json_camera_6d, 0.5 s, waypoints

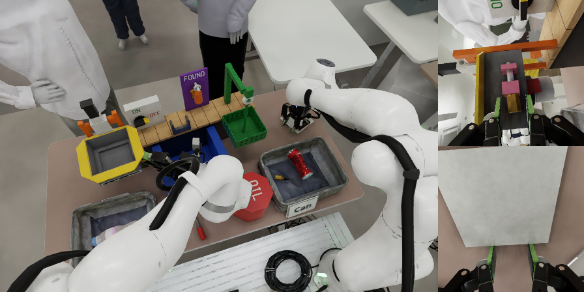R 315 -85 1179, -18 61 77, 62 68 -39, 47. L -231 39 828, -93 -32 19, 0 50 86, 32. Camera 988, 0 -50 -86
{"right": {"position": [0.315, -0.085, 1.179], "rotation": [0.762, -0.410, 0.501, 0.623, 0.676, -0.394], "gripper": 0.047}, "left": {"position": [-0.231, 0.039, 0.828], "rotation": [0.371, -0.803, 0.467, 0.001, 0.503, 0.864], "gripper": 0.032}}

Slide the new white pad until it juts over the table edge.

{"right": {"position": [0.356, -0.110, 1.193], "rotation": [0.872, -0.262, 0.413, 0.446, 0.773, -0.451], "gripper": 0.047}, "left": {"position": [-0.196, 0.052, 0.819], "rotation": [0.368, -0.804, 0.467, 0.000, 0.502, 0.865], "gripper": 0.032}}
